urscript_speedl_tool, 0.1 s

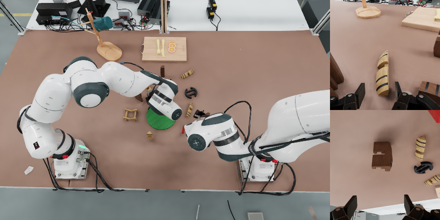R 229 920 424, 35 70 62, -87 -1 50, 82. L -100 1104 670, -43 56 70, 86 3 51, 54. Camera 1123, -1 90 44, 100 1 0

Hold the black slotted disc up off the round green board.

speedl(in_tool([0.000, 0.000, 0.000, 0.00, 0.00, 0.00]), a=5) # right
rq_move(20) # right
speedl(in_tool([0.016, -0.045, -0.140, -0.13, -0.01, 0.10]), a=5) # left
rq_move(99) # left
